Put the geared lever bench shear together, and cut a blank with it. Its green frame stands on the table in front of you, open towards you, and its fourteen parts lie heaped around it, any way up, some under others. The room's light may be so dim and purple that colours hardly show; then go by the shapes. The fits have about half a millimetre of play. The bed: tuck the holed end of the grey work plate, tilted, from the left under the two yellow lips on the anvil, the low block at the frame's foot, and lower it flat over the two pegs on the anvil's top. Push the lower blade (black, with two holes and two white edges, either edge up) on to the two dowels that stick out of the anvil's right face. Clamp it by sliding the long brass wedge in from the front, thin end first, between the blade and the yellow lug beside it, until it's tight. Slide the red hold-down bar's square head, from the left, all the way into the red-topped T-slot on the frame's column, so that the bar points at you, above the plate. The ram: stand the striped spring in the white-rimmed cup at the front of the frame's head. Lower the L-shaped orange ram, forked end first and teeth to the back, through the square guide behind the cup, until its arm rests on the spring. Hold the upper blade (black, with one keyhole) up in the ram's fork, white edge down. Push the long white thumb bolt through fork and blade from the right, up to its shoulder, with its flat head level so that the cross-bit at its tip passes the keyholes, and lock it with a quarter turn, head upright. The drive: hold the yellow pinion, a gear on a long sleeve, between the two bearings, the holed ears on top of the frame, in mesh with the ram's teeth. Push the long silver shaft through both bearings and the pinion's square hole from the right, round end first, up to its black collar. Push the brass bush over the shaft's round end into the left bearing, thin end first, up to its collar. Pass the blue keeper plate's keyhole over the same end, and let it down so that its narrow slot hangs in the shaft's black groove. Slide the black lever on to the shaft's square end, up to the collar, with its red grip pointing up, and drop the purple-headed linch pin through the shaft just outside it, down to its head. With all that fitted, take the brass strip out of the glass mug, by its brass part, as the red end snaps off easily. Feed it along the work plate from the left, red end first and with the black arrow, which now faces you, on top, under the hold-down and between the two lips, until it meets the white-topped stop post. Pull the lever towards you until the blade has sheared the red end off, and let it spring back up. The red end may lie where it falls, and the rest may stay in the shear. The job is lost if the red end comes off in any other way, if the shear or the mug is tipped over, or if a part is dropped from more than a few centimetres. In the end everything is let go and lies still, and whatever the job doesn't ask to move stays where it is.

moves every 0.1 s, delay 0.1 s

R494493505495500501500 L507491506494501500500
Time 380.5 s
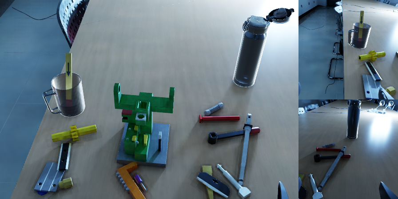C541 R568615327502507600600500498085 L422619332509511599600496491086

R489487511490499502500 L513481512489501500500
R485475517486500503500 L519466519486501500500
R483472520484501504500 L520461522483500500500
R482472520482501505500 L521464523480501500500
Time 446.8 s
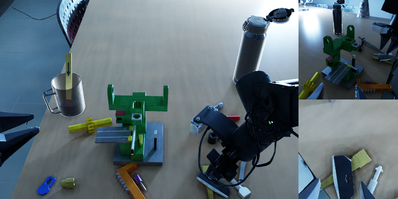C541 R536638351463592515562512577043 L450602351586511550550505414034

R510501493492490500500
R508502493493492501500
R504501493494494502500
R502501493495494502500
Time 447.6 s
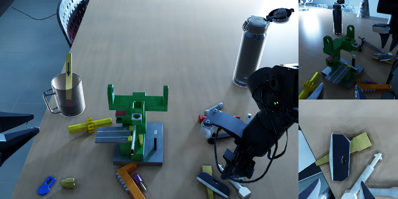C541 R543639350465594500550519584043 L450602351586511550550505414034

R500500495497498502500
R498500495498499502500
R497500496498499502500
R497500496498500502500
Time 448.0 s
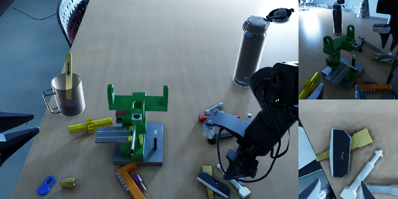C541 R543639349465594498549520585043 L450602351586511550550505414034

R497500496498500502500
R498500496
R498500497
R499500498
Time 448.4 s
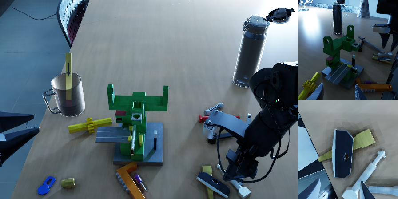C541 R543639349463593497549522585043 L450602351586511550550505414034

hold
hold
R496508499503501500500
R493516499507502499500
R494511502507502499500
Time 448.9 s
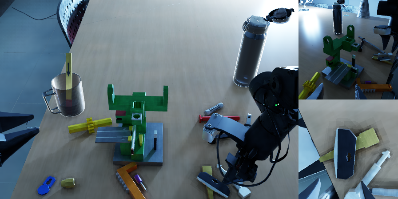C541 R542642346463593498549521584043 L450602351586511550550505414034

R495508506508501499500
R496509505506502499500
R495510504505501499500
R496507505505501499500
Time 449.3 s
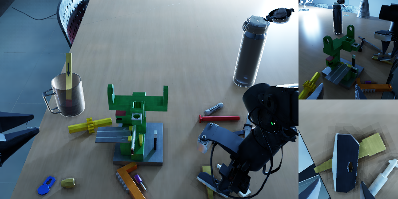C541 R540646347463593504550516585043 L450602351586511550550505414034

R498504505505501499500
R498503504503501499500
R497504505
R497506504
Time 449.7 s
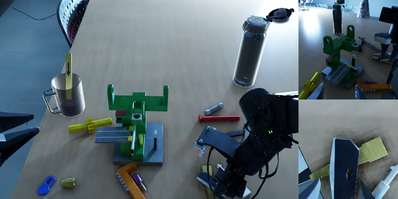C541 R539648348463593507551514585043 L450602351586511550550505414034

R497508503
R499506503
R500503503502501499460
R500501503502501499460
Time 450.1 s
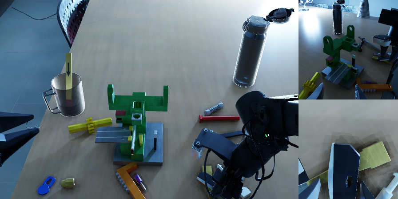C541 R538650348463593506551514585029 L450602351586511550550505414034

R501501503502500499471
R501501503501500499471
R501501503501500499471
R501501503
R501501503
R501501502
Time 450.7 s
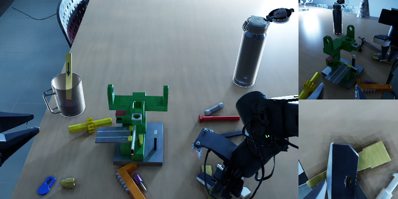C541 R538650348463593507551514585029 L450602351586511550550505414034

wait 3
R501488501
R501475501
R513472501500498498490
R525475502501495496490
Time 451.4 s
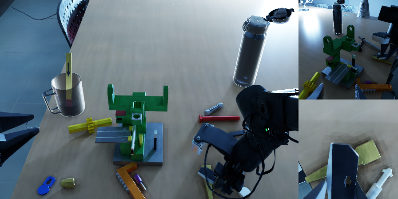C541 R539644350466594509551510586029 L450602351586511550550505414034

R524486500500495496490
R526491498500494496490
R530495498500492495490
R537496501500492494490
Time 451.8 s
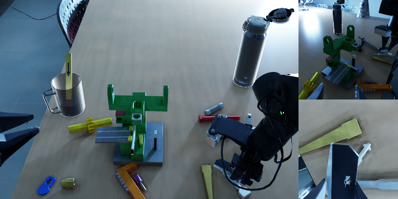C541 R551641352473596509546505589029 L450602351586511550550505414034

R525497499500494496490
R524498498499493497490
R528500498499491496490
R534501499498491495490
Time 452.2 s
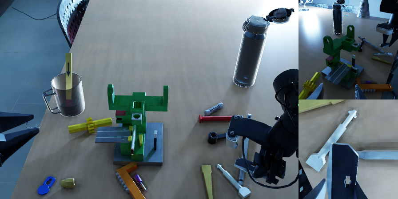C541 R563642353480598507539501592029 L450602351586511550550505414034

R524500498498492496490
R516504497498493498490
R511508497498494499490
R510510498498495499490
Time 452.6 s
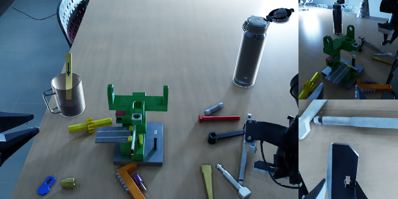C541 R572645353486599504531501595029 L450602351586511550550505414034

R508508499499496499490
R505505498499497500490
R502505497
R499506497
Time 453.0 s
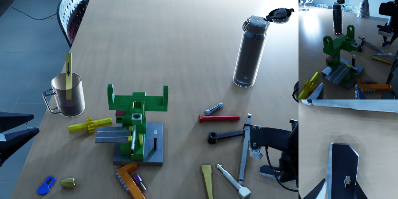C541 R575647354488599503528500596029 L450602351586511550550505414034

R498506497
R497506497
R497505497
R498502497
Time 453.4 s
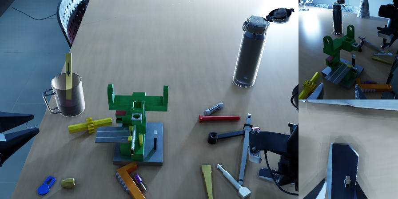C541 R575651354488599503528500596029 L450602351586511550550505414034

R498499497
R498498496
R497498496
R497498496
R497498496
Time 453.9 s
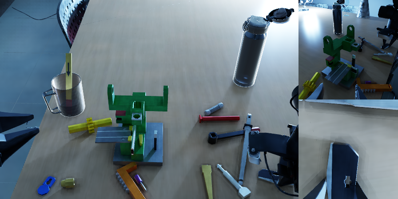C541 R575651354488599503528500596029 L450602351586511550550505414034

R498498497
R498499498
hold
hold
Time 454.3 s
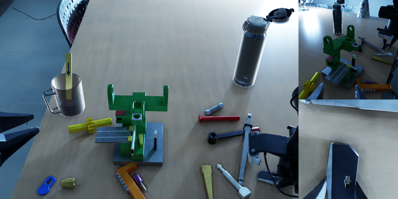C541 R574651353487599502527502596029 L450602351586511550550505414034

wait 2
R500499501501500500514
R500499501501500500512
R500500501501500500510
hold
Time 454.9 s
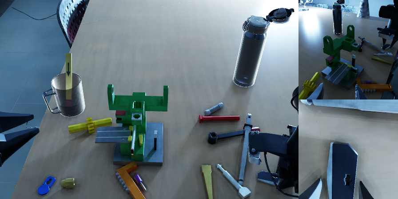C541 R574651353486599503527501596040 L450602351586511550550505414034

hold
hold
R502492499
R503485498
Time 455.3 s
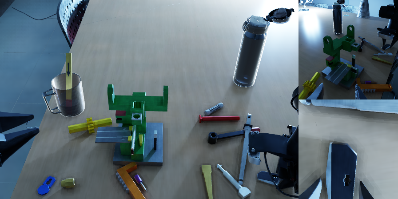C541 R574650353486599503527501596040 L450602351586511550550505414034

R502477499499501500500
R500474499498503500500
R491483499496510499500
R484492500495517498500
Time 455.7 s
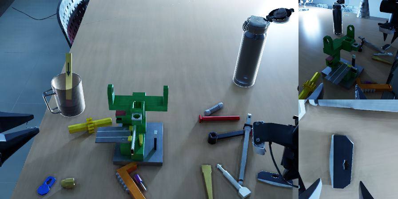C541 R575643354487599503530501595040 L450602351586511550550505414034

R480498501495521498495
R482500502495522497495
R484501502495523497500
R484500502495523497500
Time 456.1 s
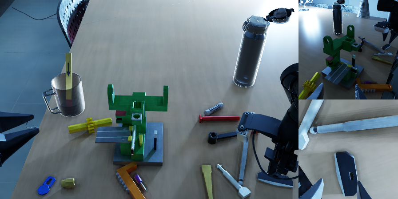C541 R568641354489599501551504586036 L450602351586511550550505414034

R484499503495523497500
R484500502494523497500
R483500502494522497500
R484500501495522497500
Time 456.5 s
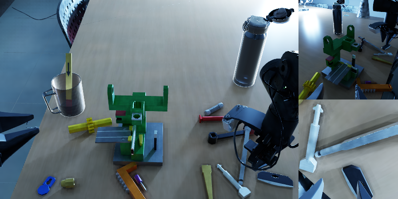C541 R560640356493600498575507566036 L450602351586511550550505414034

R483500502495522497500
R482500502495522497500
R481500503495522497500
R480500503495522497500
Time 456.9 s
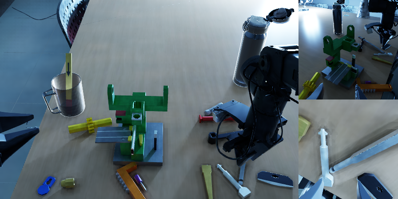C541 R553640357494600495589508545036 L450602351586511550550505414034

R478500503494523496500
R477500503494523496500
R486501501496515497500
R489501501497512497500
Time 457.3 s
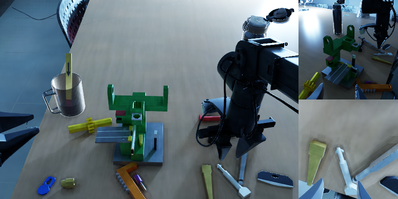C541 R545639359495599491597507524036 L450602351586511550550505414034

R488500502497512498500
R487500503497512498500
R488501501497510498500
R493501500498506498500
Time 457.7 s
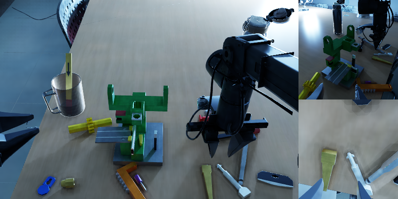C541 R540639360495599489599506509036 L450602351586511550550505414034

R495501500498505498500
R495501501498505498500
R493502501498505499500
R492502500498505499500
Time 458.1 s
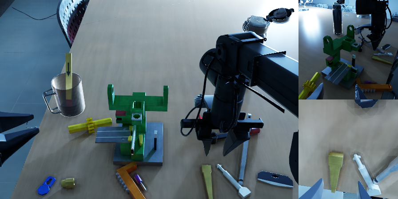C541 R538639361495599488600505503036 L450602351586511550550505414034

R493501500498505499500
R496501500499504498500
R498501499
R500502499
